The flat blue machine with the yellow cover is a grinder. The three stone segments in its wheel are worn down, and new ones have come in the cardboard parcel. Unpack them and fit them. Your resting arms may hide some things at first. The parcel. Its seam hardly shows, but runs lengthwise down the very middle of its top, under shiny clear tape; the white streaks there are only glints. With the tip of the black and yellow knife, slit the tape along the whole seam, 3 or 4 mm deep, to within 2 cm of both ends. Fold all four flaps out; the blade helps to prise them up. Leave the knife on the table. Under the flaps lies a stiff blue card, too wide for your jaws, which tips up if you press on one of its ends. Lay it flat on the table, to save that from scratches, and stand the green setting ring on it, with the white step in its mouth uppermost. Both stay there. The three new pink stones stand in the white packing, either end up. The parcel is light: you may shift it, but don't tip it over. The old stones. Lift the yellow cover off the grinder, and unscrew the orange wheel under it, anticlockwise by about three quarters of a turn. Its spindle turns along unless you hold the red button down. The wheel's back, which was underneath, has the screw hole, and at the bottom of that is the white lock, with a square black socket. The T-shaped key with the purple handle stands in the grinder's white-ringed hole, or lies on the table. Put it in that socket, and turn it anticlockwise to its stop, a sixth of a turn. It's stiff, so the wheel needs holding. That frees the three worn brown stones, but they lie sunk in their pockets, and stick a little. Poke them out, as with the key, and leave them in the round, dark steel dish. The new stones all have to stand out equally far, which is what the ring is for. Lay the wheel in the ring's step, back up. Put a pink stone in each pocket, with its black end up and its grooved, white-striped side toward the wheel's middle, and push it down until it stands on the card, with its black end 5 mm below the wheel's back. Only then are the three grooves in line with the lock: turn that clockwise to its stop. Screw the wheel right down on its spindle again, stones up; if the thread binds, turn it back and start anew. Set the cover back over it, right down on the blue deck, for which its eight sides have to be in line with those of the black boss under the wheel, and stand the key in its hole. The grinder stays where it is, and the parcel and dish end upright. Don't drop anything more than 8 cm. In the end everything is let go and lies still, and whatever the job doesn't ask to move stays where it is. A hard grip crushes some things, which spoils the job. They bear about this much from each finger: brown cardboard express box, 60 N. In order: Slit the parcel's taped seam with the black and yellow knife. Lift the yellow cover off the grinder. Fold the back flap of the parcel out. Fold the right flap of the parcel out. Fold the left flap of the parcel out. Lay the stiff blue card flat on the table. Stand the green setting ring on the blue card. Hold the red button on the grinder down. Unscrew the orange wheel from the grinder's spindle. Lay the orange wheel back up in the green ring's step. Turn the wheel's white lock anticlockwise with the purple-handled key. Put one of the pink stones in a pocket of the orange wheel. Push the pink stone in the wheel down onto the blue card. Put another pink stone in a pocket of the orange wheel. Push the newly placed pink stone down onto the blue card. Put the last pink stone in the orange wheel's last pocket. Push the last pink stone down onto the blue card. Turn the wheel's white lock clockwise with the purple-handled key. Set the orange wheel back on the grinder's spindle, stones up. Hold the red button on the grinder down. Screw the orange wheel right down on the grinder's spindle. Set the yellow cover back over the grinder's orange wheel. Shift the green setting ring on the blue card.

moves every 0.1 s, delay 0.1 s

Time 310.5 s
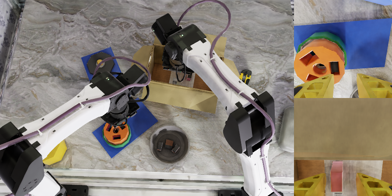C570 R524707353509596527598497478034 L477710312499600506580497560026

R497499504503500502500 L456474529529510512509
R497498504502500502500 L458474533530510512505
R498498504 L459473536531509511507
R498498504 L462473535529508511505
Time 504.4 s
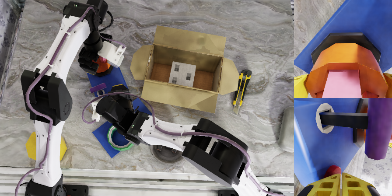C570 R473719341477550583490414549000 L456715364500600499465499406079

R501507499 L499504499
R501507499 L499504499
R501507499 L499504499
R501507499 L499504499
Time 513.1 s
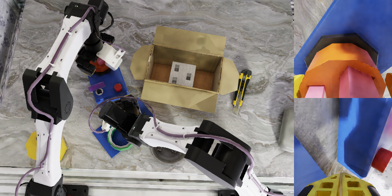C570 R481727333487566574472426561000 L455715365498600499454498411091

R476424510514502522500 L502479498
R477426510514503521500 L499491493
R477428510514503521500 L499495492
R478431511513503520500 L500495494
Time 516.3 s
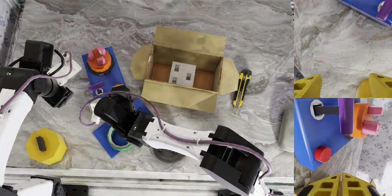C570 R475708336477552582488415551000 L430693328492594533576527441053

R500503499 L480506491513467498493
R500503499 L480508489512467497495
R501503499 L480508488512467497494
R501503500 L480509487512467496500
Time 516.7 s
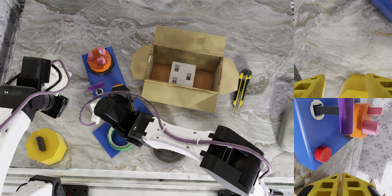C570 R475708336477552582488415551000 L426696319487593534590525465045

R500503500 L481510483511468496500
R500503500 L481511479510468495500
R500502499 L481510477510468494500
R501502500 L481511475509468493500
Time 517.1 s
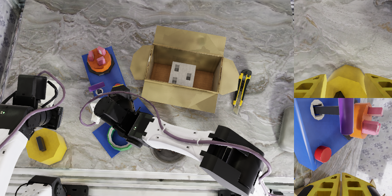C570 R475708336477552582488415551000 L422700310484593534598520491042

R501502500 L483510474506471493500
R500502500 L486510475504475493500
R500502499 L490510479502480493500
R500502499 L494509486502485494500
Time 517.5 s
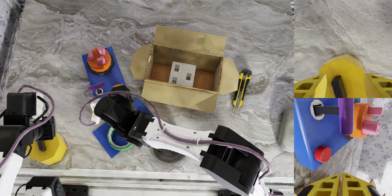C570 R475708336477552582488415551000 L418701301482592535598513517042

R501502500 L495508489502488494500
R500502500 L495507491502489495500
R500502500 L494506492502489495500
R500502499 L495506494502491496500
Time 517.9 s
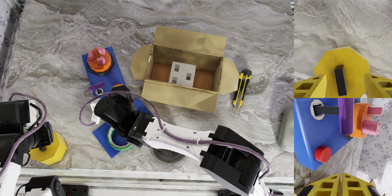C570 R475708336477552582488415551000 L416702296483593534596507528042

L496506495502492496500
L496507495502492496500
L496506495502492496500
L496506497501493497500
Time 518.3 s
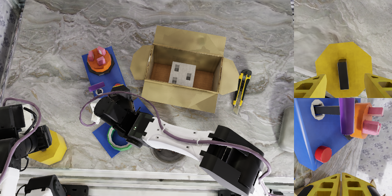C570 R475708336477553582487415551000 L415703293485593533594503534042

L497505500501495499500
L498505502501497500500
L497504504501497500500
L497505504501497500500
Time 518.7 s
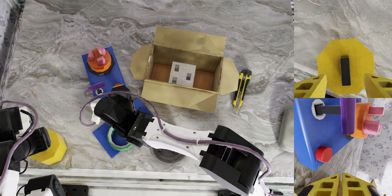C570 R475708336477553582487415551000 L415703291485593533593502537042

L497504504502497500500
L497502505503497501500
L497500506503498501500
L497498507503499501500
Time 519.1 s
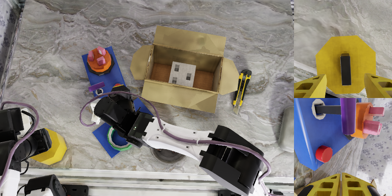C570 R475708336477553582487415551000 L415704290486594531592501538042

L498498507
L498498504
L499499502
hold
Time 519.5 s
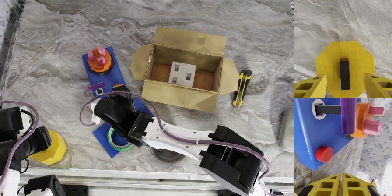C570 R475708336477553582487415551000 L415704292485593534592501539042

hold
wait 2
L500509500500499500500
L500516500
L500519500501498500500
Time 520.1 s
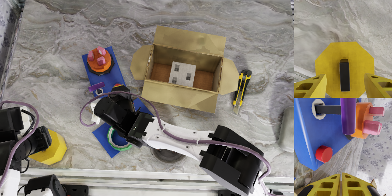C570 R475708336477553582487415551000 L415706292485593533592501539042

L500511502
L499506503503499501500
L499505503
L499508501500499501500
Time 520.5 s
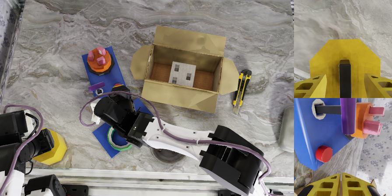C570 R475708336477553582487415551000 L415710292485593533591500540042

L499508500
L499508500
L499507499
L499506499
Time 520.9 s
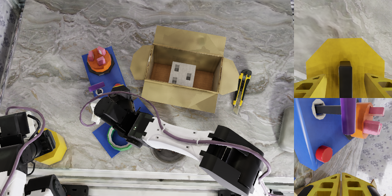C570 R475708336477553582487415551000 L415713291485593533591500541042

L499503500
hold
hold
hold
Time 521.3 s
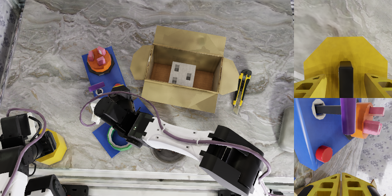C570 R475708336477553582487415551000 L415714291485593534591499541042

L499499500499500501460
L499500500499500501460
L499500500499500501480
L500500500499500501487
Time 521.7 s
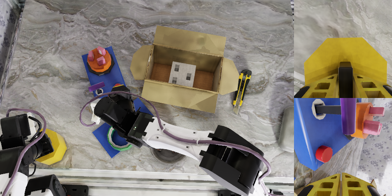C570 R475708336477553582487415551000 L415714291485593534591500542014

L500500500499500501486
L500500500499500500486
hold
hold
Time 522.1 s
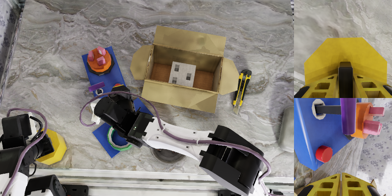C570 R475708336477553582487415551000 L415714291484593534591501541014

hold
hold
hold
hold
hold
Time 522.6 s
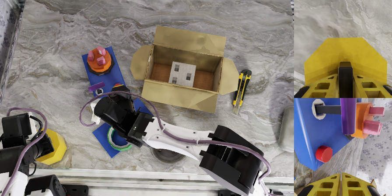C570 R475708336477553582487415551000 L415714291484593534591501541014

hold
L503482505500502501490
L506464511500504501490
L512459522501506503490
L516462531503508505490
L518474531501508506490
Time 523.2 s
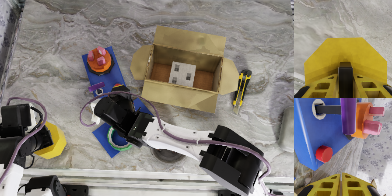C570 R475708336477553582487415551000 L418706297485593534594502535014

L517477530501507506490
L516472532503507506490
L516470532505508505490
L520462535506512505490
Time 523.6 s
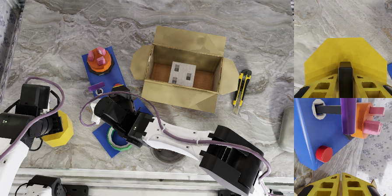C570 R475708336477553582487415551000 L425701306485594532597507523014

L524459537506516506490
L526457541504519507490
L524457542502521508490
L517465539499520508490
